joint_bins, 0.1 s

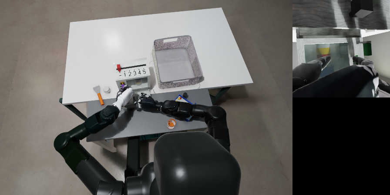R joints -65 -26 80 3 -103 4 -7, 486 92 123, 81 45 -37, -46 88 7, 44, tips -15 76 175, -17 140 184, -23 96 122, -42 99 120, -60 102 115. L joints -49 49 -48 -24 97 -22 -27, 514 172 184, 88 27 -38, 25 -96 -10, 14, tips -4 102 167, -6 139 177, 4 105 117, 24 109 118, 42 111 116. Camera 63 58 1043, 40 -1 -91, -8 -100 -2

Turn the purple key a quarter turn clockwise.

128 128 128 128 128 128 128 135 128 128 128 128 128 128 128 128 128 128 128 128 128 128 128 128 128 128 128 129 129 129 0 128 128 128 128 128 128 128 128 128 128 128 128 128 128 128
